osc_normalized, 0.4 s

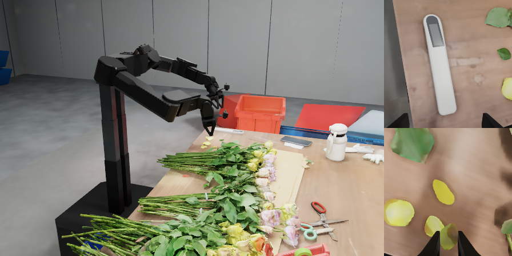R 455 22 89, 15 8 -99, 39 -92 -1, 15. L 418 323 147, 46 -24 -85, -18 -97 17, 59. Camera 973 -1739 788, -31 89 -34, 94 33 0

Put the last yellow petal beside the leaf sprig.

[0.036, 0.323, -0.300, -0.004, -0.016, 0.160, 0.75, 0.000, 0.000, 0.000, 0.000, 0.000, 0.000, -0.19]
